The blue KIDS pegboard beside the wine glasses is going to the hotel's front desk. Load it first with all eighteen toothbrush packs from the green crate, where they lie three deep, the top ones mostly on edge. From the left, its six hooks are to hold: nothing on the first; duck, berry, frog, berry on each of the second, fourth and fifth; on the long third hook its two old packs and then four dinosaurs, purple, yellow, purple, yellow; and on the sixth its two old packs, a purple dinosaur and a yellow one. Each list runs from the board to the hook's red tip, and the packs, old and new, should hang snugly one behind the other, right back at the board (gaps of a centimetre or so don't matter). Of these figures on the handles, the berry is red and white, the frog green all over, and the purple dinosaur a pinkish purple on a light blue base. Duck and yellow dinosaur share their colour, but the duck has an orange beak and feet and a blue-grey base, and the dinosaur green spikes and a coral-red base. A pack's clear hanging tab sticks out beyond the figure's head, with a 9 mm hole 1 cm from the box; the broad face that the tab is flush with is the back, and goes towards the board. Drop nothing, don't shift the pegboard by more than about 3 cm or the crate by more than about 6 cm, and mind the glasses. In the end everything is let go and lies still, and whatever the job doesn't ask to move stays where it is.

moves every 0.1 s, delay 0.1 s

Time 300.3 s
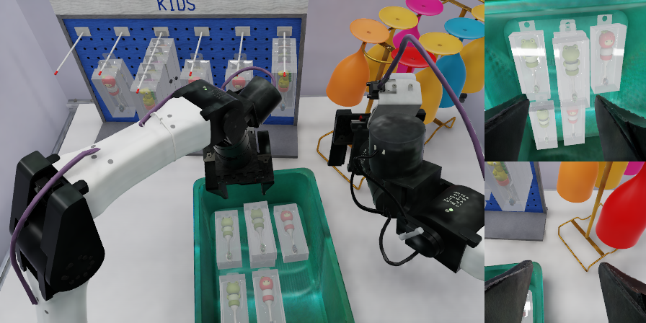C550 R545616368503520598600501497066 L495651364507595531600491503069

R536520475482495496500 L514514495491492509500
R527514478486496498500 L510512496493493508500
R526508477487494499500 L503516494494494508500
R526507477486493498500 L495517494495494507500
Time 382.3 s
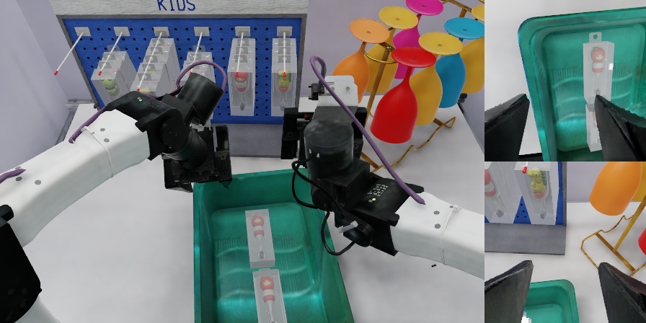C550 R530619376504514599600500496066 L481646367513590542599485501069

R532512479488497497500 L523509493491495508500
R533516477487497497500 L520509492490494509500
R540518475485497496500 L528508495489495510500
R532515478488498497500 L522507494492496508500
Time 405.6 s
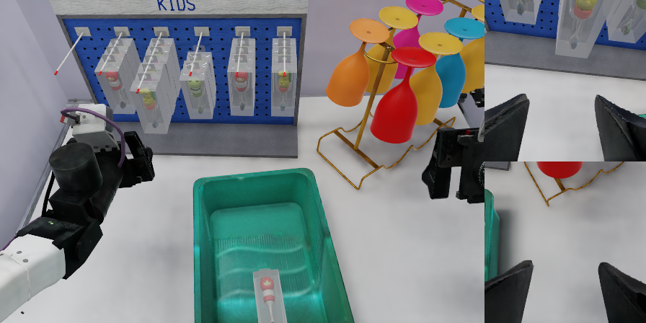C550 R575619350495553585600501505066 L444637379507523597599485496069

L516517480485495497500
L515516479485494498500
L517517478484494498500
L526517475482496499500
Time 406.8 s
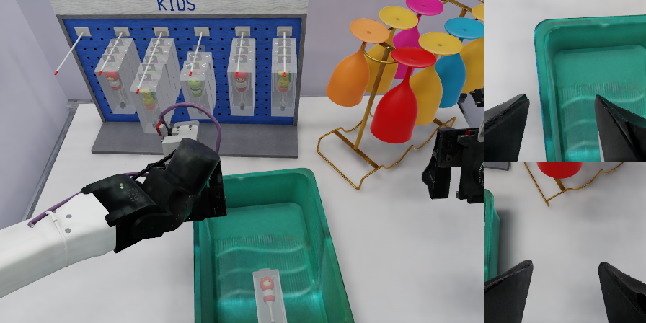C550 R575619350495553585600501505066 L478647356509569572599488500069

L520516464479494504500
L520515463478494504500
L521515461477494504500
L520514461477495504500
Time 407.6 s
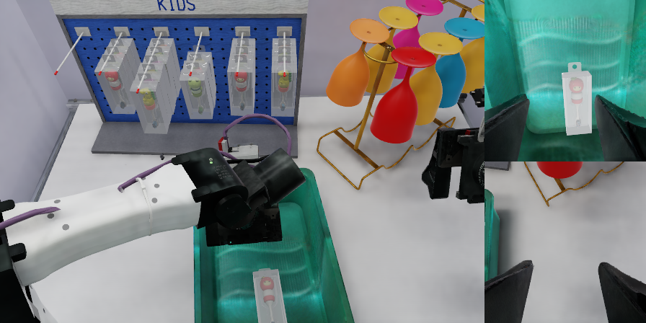C550 R575619350495553585600501505066 L498651340504589546600493503069

L517516457476496506500
L509514465480495506500
L502521471484495506500
L496527477488495505500
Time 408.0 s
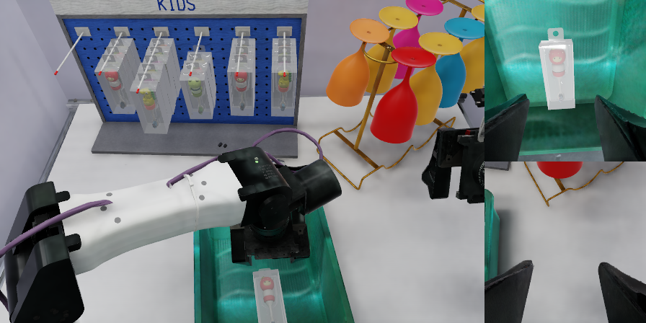C550 R575619350495553585600501505066 L506655330501596529600497505069

L493532484491496504500
L492537488493496504500
L491538490495497504500
L492529493496497504500
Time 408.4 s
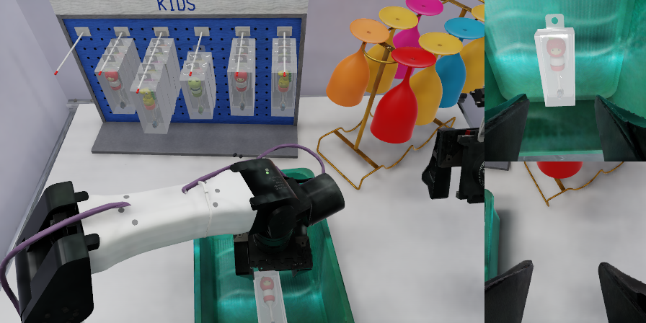C550 R575619350495553585600501505066 L505663328499597525600499505069

L493524494497497503500
L493521495497497502500
L491523494497497503500
L490523493496497504500
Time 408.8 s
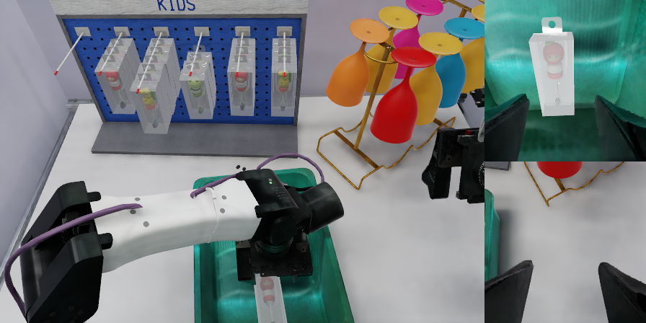C550 R575619350495553585600501505066 L506666329500597526600498505069

L490522493496497504500
L490521493497497504500
L488521492497497504500
L488519492497497504500
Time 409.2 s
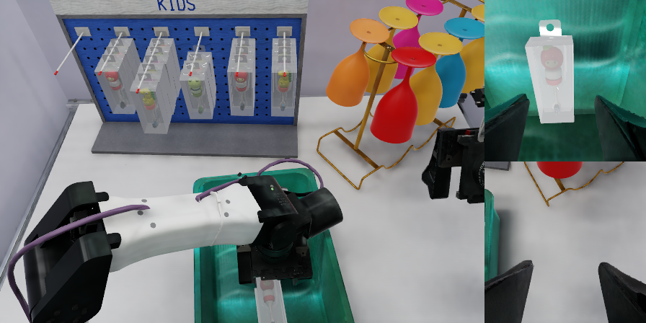C550 R575619350495553585600501505066 L506669329501597526600498506069

L489516493497497504500
L489514493497497504500
L488512493496497504500
L487512493496497504500
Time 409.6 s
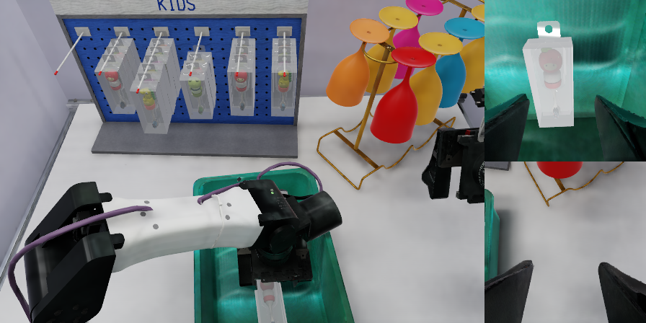C550 R575619350495553585600501505066 L507670329501597526600497506069

L487512492496497505500
L486512492496497505500
L488510493497497505500
L491506495497498503500
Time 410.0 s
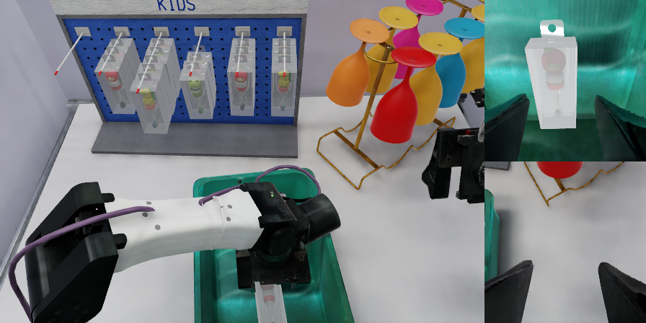C550 R575619350495553585600501505066 L505673328499597524600499507069

L494503497498499502500
L495501498
L497500499
L498499500
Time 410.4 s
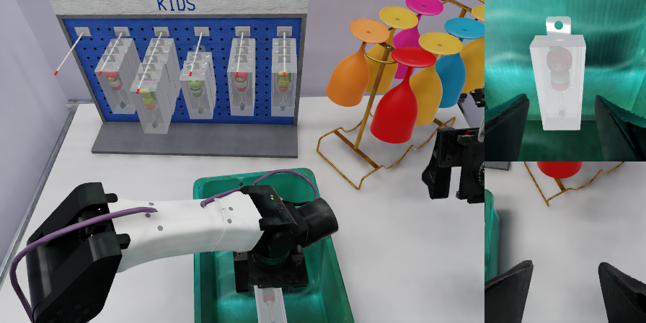C550 R575619350495553585600501505066 L504674327498597523600500508069

hold
hold
hold
hold
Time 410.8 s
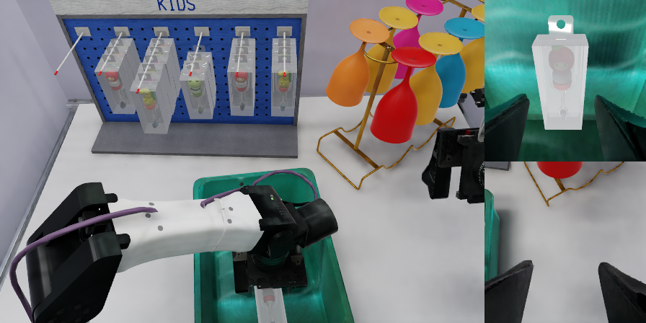C550 R575619350495553585600501505066 L504674327497597523600501508069

hold
L501502503
L502505505
L502510505
L501515504
L500518504
L502517504
L504515506
L505513506
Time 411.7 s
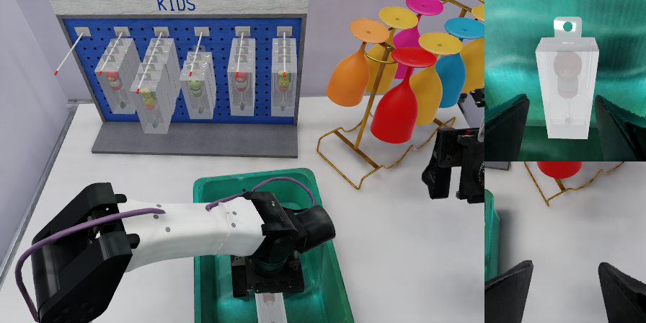C550 R575619350495553585600501505066 L503678326495597522600503508069

L504513506
L504513505
L503511505
L504508505
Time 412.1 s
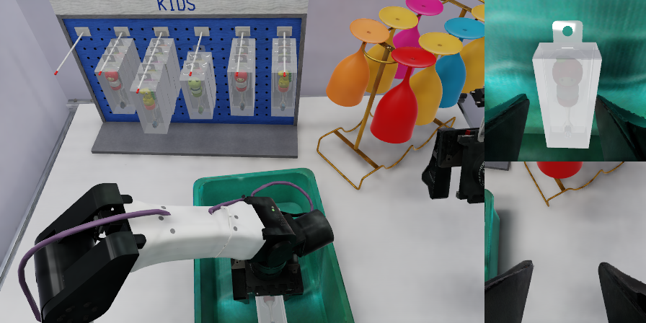C550 R575619350495553585600501505066 L502681326495597522600503508069

L504505505
L504504506
L504504505
L503504505
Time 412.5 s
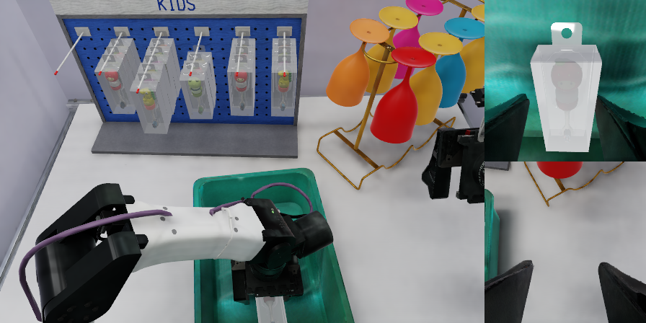C550 R575619350495553585600501505066 L503682326496597522600502508069

L502503504
L501502504
L501501502
hold
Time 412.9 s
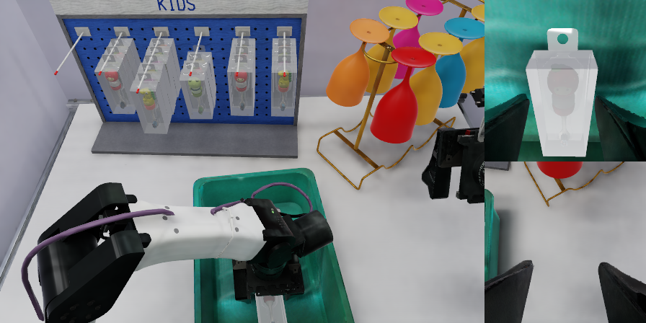C550 R575619350495553585600501505066 L504683327497597523600501508069

hold
hold
hold
L500499500500500500467
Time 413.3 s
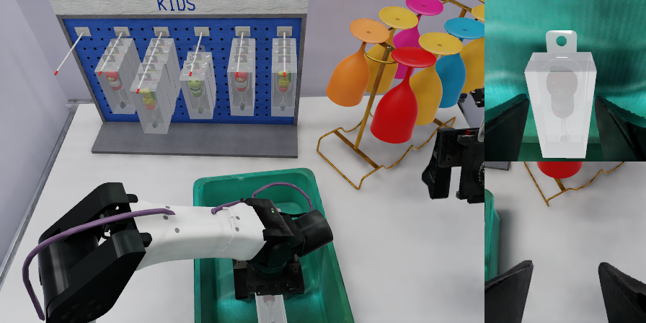C550 R575619350495553585600501505066 L504683327497597523600501508069

L500499500500499500467
L500499500500499500475
L500499500500499501488
L500499500500499501489
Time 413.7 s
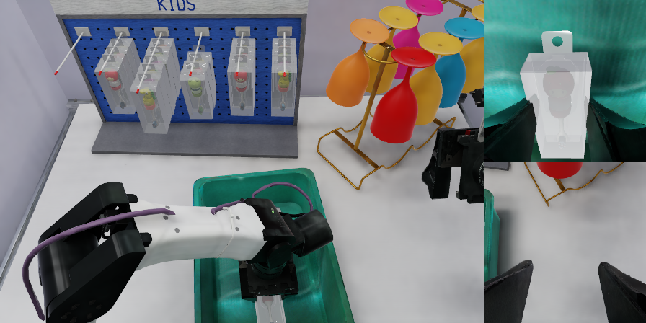C550 R575619350495553585600501505066 L504683327497597523600501508048

L500499500500499500489
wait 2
L497489498499500502490
L495479496499500503490
L495465496
L497454497
L499443498
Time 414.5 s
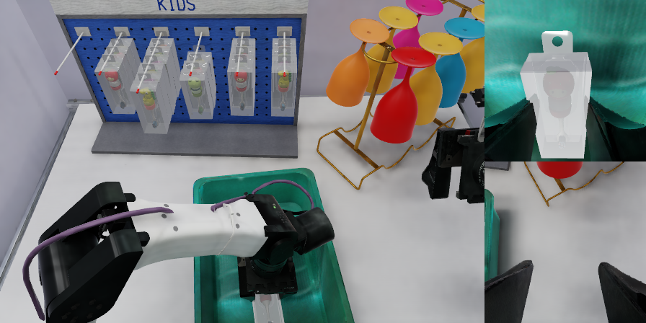C550 R575619350495553585600501505066 L502679327493598521600505508048

L500433499
L498428503506501495490
L493428506509503492490
L479436511514504490490
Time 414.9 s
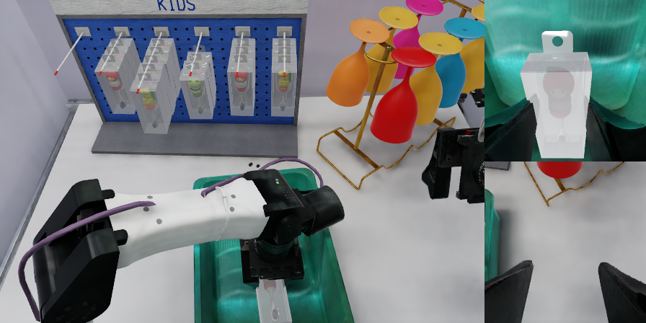C550 R575619350495553585600501505066 L504663328496597523600502508047

L469442518518505489490
L465451529522506490490
L465462536523506492490
L476471537522507493490
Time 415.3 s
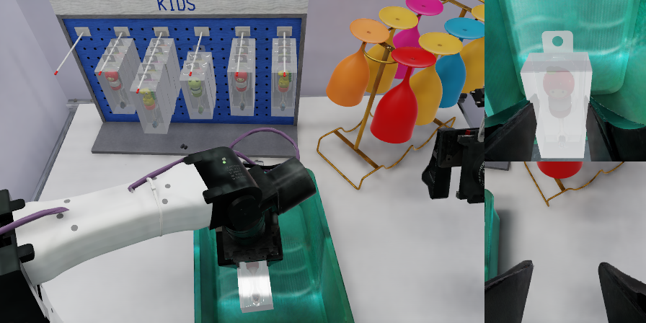C550 R575619350495553585600501505066 L494648332506593536600491504047

L483476542522507493490
L486476545523508493490
L487473547524508493490
L488470551526508493490
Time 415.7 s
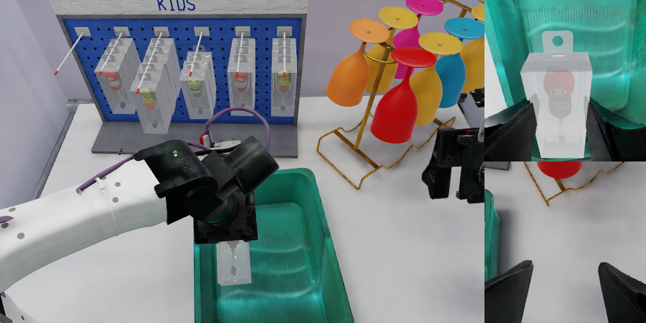C550 R575619350495553585600501505066 L487644344513586550599486497047

L490469552527508493490
L491470552526507493490
L492470553527507493490
L493468554529507493490
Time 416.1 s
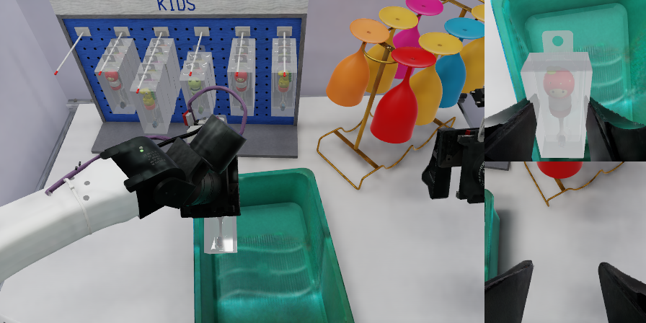C550 R575619350495553585600501505066 L482641357518576563598484491047

L496468549528507493490
L497465549530507493490
L498462550532507493490
L499463542529506493490
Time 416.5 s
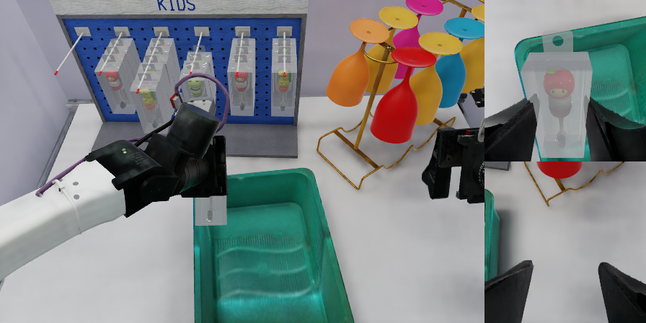C550 R575619350495553585600501505066 L479640368521565573598485485047

L498461542531505494490
L498457543534504494490
L496456543538503494490
L493455542540501495490
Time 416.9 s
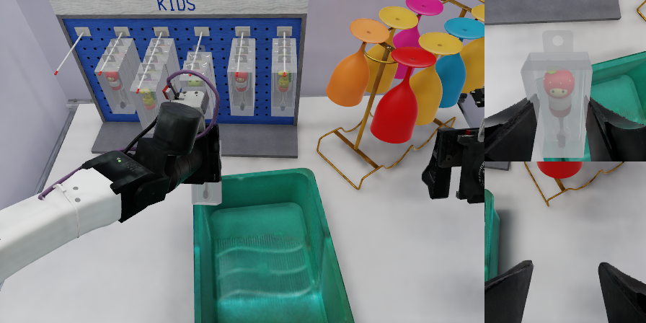C550 R575619350495553585600501505066 L476639379523549584597487481047

L493452538541500496490
L493448535542498496490
L492449530542495497490
L490453527542492498490
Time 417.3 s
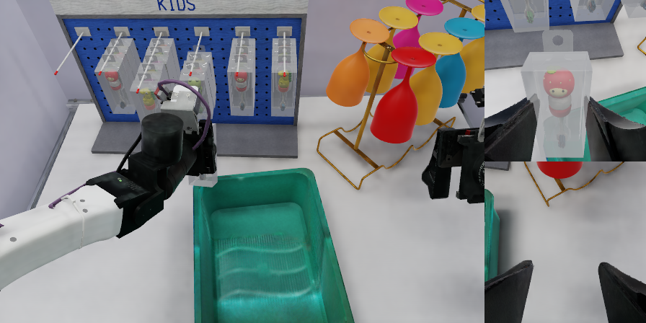C550 R575619350495553585600501505066 L474635387524525594597492477047

L487456521540489498490
L485455517540487498490
L486452516537488497490
L487452515534489497490
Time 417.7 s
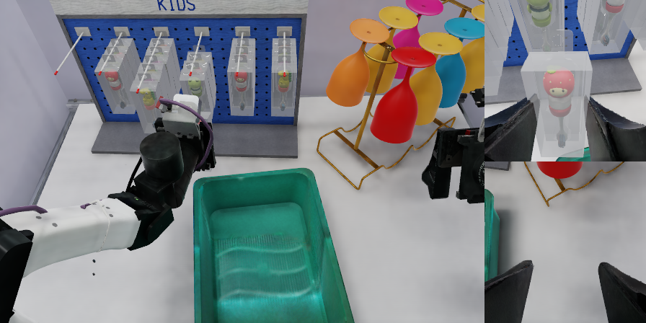C550 R575619350495553585600501505066 L472635394515501599599501485047

L490454509527492496490
L492458507522494495490
L493461507517496495490
L495464508515497495490
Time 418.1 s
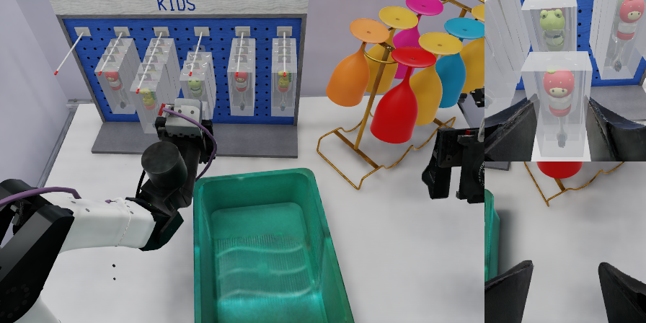C550 R575619350495553585600501505066 L471632398509487599600503491047

L496468510512498496490
L497466510512499495490
L497466510512499495490
L498467510512499496490
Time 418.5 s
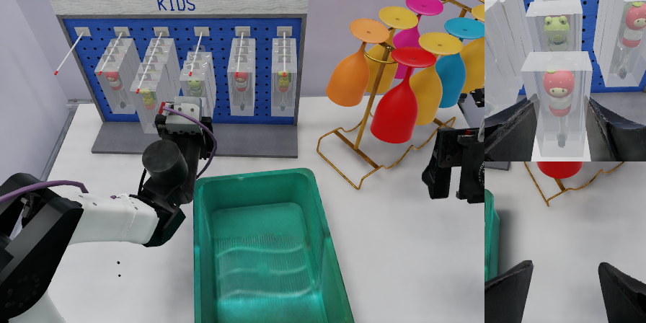C550 R575619350495553585600501505066 L470631401507486599600503493047

L500469507511500496490
L500469504511501496490
L500468501511501496490
L500468501511501496490
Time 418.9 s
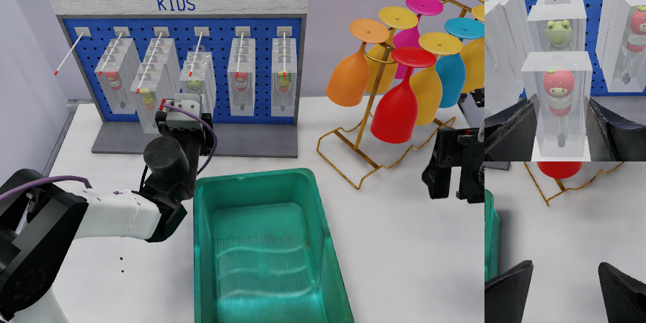C550 R575619350495553585600501505066 L470631402507486599600503494047

L500468501511501496490
L501468501511501496490
L501470500510501496490
L501476499508501497490
L500484499505501498490
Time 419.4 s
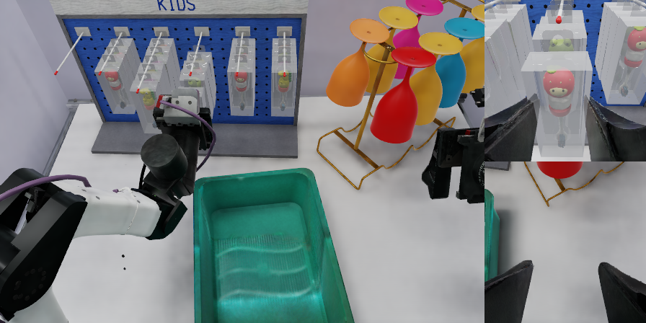C550 R575619350495553585600501505066 L470626403506479598600501494047

L500490498503501499490
L500494499
L500496499
L500497499
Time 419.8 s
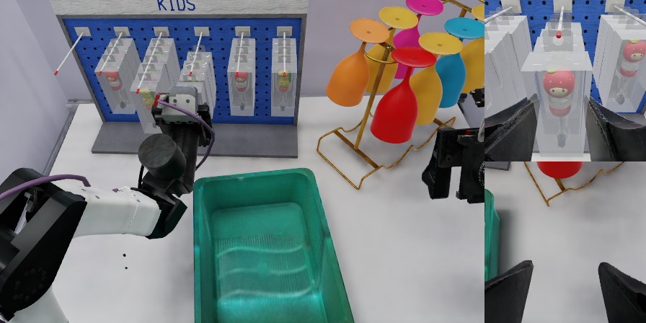C550 R575619350495553585600501505066 L470624403507477597600500493047

L499497499
L499498499
L499498499
hold
L500502500
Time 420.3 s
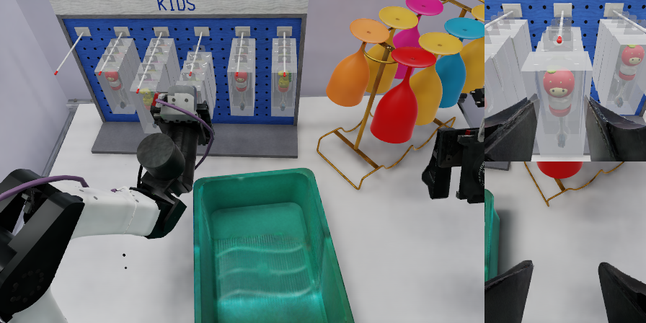C550 R575619350495553585600501505066 L470623403507476597600499493047

L500503500
L500503500
L500503500
L500503500
L500504503
L500505506
L500505506
L501506506
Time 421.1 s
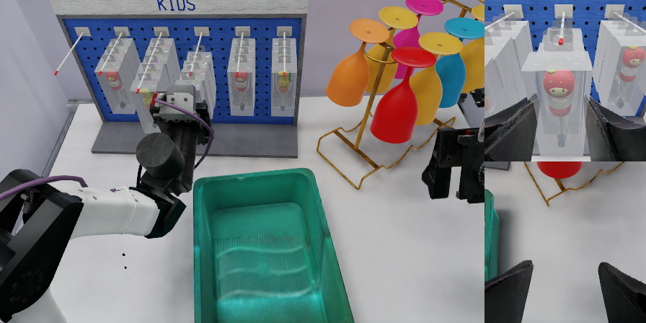C550 R575619350495553585600501505066 L469622403506475597600499493047

L503508504
L503510504
L503510504
L504510504
L503510503
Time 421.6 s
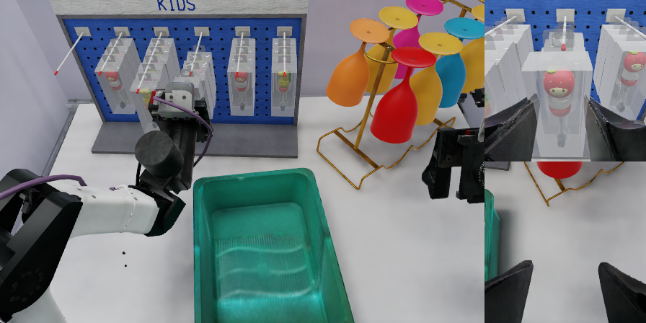C550 R575619350495553585600501505066 L469622404506475597600499493047

L503510503
L502507501
L501503500
hold
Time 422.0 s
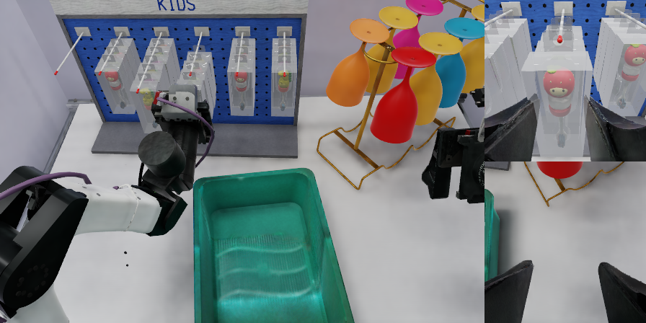C550 R575619350495553585600501505066 L470624404507476597600500493047

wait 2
L501500502
L501500505
L501500505
L500500504
L499501503
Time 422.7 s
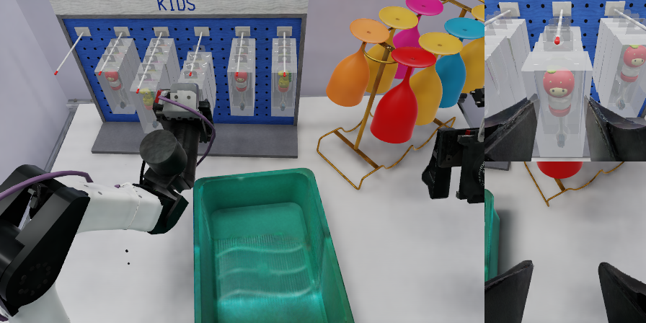C550 R575619350495553585600501505066 L470624405507476597600500493047

L498500502
L498500502
L499500502
hold
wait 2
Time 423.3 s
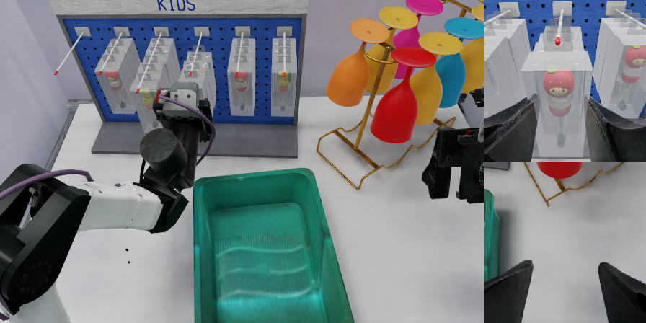C550 R575619350495553585600501505066 L470624406507476597600500493047

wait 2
L500501504
L501502508
L501502515
L502502518
L502501521
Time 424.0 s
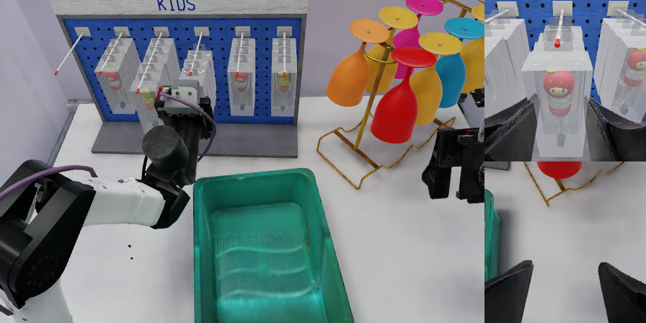C550 R575619350495553585600501505066 L471624410506476597600500493047

L501501520
L501501515
L501502512
L502502510
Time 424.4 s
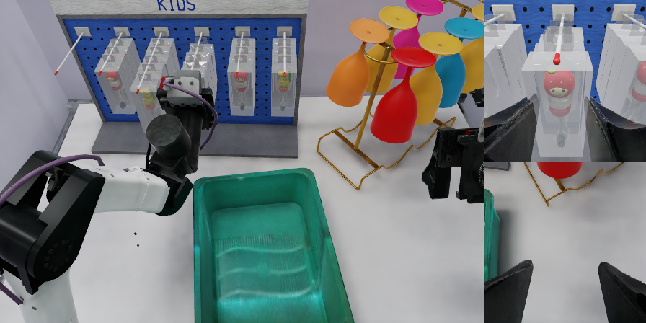C550 R575619350495553585600501505066 L471624415506476597600499493048

L502502511
L501502510
L500501510
L500501509
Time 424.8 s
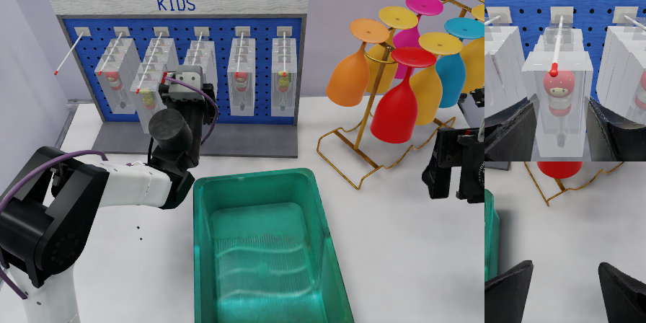C550 R575619350495553585600501505066 L471624418507476597600499493048

L500501509
L500501506
L500502503
hold
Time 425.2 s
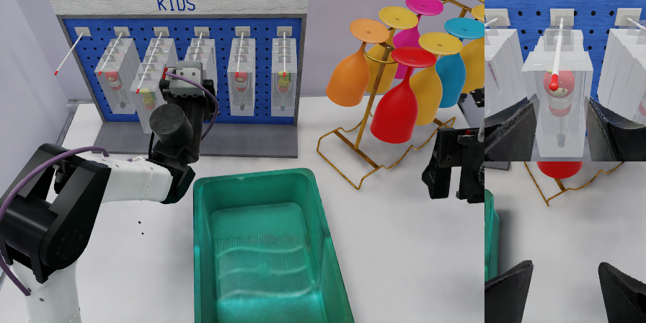C550 R575619350495553585600501505066 L471624420507476597600499493048

hold
hold
L500502500500500500520
L500502500500500500520
L500501500500500500517
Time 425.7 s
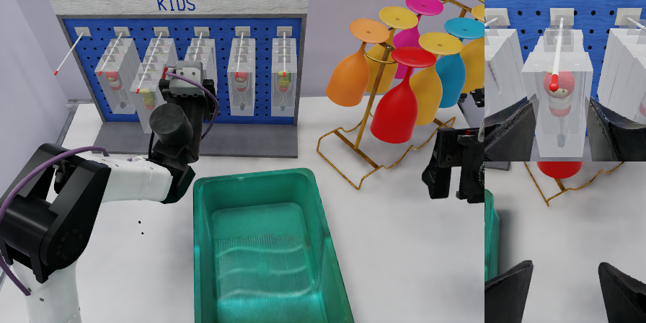C550 R575619350495553585600501505066 L471624420507476597600500493066

hold
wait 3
L499501488
L499501476
L498502464
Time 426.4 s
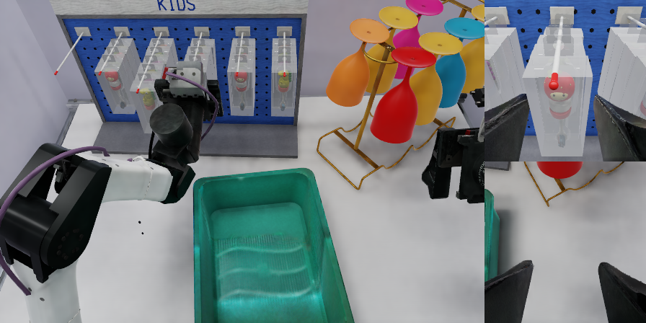C550 R575619350495553585600501505066 L470627419507478597600501493067

L497498455
L499485451504499498500
L499479451506499498500
L497482449505498498500
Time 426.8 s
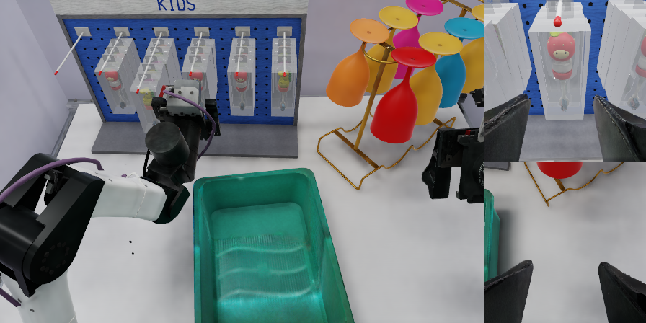C550 R575619350495553585600501505066 L471628409509480598600500491067

L494488450504497499500
L494491458503497500500
L494491463503497500500
L493492468502497500500
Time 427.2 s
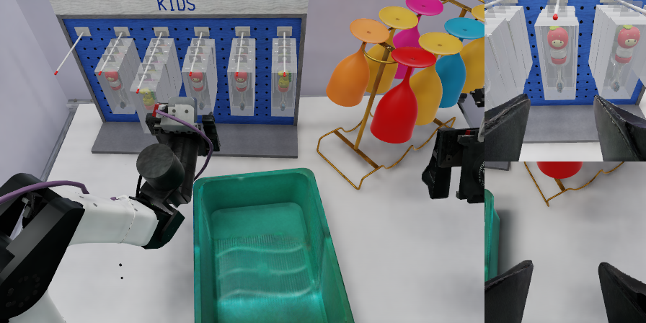C550 R575619350495553585600501505066 L470627398509478597600499491067

L493494470502497500500
L493495472502497500500
L494495476502497501500
L494497478501497501500
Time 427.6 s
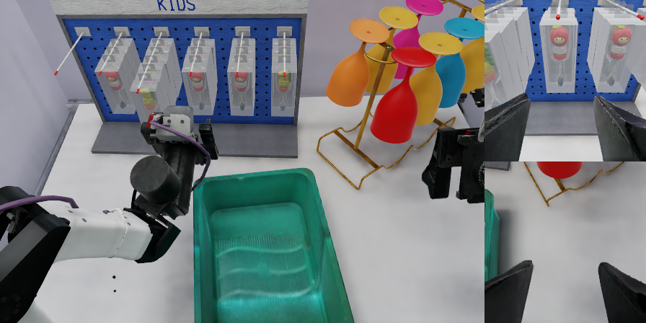C550 R575619350495553585600501505066 L469626391508477597600499491067

L494497480501497501500
L494497480
L494498480
L495499482
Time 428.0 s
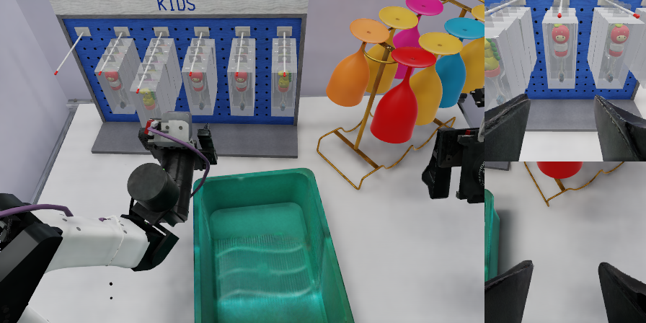C550 R575619350495553585600501505066 L469626388508477597600499492067

L495498485
L495498488
L495499489
L495499489
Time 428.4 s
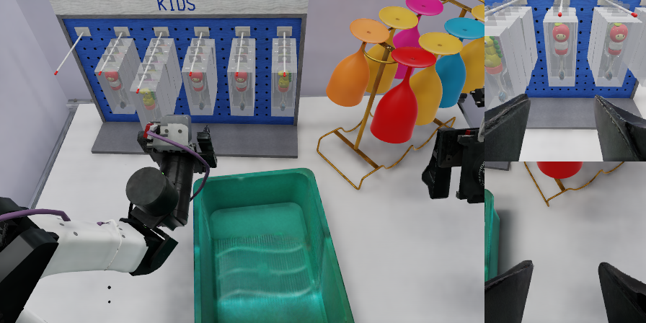C550 R575619350495553585600501505066 L469625387507477597600498492067

L496499489
L497498491
L498497495
L498499498
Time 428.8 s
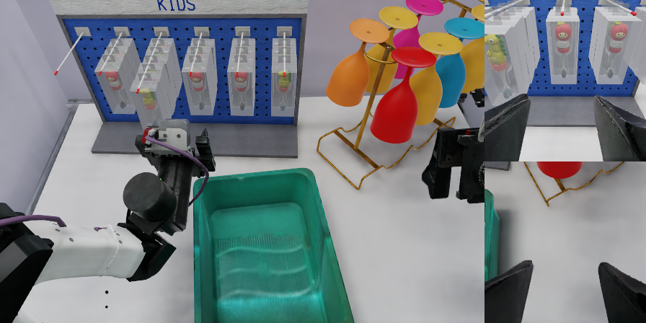C550 R575619350495553585600501505066 L468625385506476597600499493067

L499502500
L500502500
hold
hold
